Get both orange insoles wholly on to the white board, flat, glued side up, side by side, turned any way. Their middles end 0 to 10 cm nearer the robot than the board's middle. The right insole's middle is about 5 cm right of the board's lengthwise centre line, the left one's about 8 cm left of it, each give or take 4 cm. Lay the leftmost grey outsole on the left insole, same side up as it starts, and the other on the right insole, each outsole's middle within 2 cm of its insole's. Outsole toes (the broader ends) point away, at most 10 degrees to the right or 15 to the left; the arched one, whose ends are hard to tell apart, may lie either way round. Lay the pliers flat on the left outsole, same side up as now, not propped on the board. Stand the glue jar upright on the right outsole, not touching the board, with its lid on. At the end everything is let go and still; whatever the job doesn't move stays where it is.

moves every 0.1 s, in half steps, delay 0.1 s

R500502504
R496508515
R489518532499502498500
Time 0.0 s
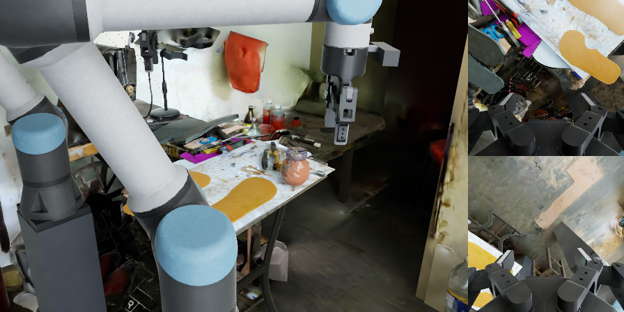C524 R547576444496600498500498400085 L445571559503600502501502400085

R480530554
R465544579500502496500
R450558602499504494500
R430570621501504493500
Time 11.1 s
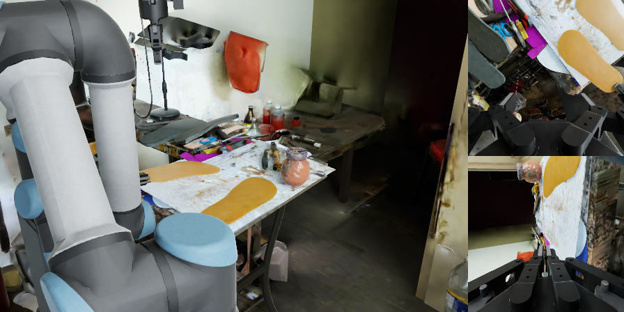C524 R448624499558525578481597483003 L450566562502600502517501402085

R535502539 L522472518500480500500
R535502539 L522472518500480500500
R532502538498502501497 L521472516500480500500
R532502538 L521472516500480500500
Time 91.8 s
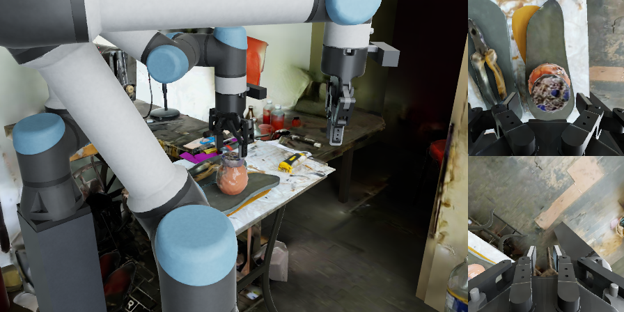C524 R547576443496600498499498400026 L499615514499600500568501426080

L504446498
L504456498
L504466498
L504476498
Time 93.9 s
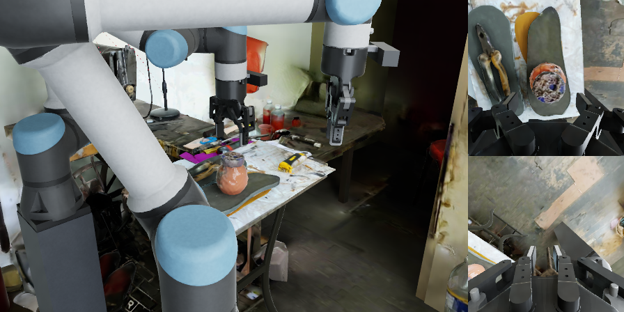C524 R547576443496600498499498400026 L500607513500600500568500426080

hold
hold
hold
hold
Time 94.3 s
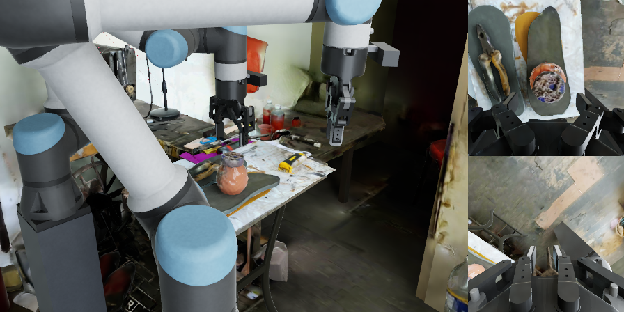C524 R547576443496600498499498400026 L500607513500600500567500426080

done
